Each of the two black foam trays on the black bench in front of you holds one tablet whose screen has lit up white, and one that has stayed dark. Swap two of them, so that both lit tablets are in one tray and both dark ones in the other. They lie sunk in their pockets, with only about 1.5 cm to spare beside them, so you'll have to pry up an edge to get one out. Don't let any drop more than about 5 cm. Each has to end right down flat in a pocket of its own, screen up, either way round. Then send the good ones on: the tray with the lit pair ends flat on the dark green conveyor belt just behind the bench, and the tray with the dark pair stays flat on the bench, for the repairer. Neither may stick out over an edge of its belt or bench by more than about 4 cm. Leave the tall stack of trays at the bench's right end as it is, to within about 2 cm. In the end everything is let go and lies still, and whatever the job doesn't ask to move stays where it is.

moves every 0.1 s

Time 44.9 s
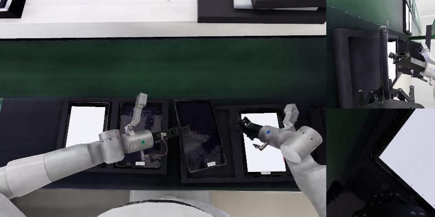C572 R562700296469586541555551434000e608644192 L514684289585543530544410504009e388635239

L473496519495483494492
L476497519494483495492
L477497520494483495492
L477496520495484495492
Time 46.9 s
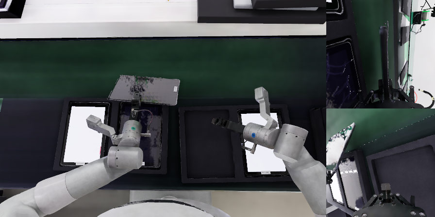C572 R537688297442570541572568488000e608646196 L471686319500551586503414551009e402656227

R483492501505491501500 L495522500500491504492
R485493501504492501500 L499529499
R489494501504495501500 L497523498e514514472
R492496501503497501500 L496514499e515513473
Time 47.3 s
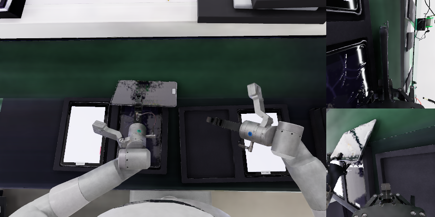C572 R532686298437567540573569498000e607647199 L471695319496551586502414551009e408661222

R495498499 L496507500
R497499500 L496506500
L497505499e508506488
L497504499e508505489
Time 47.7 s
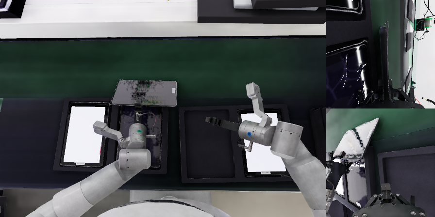C572 R531686298437567540572569500000e607648199 L472695319496550586502414550009e411663218

L496504498
L496504498
L496504499
L497504499
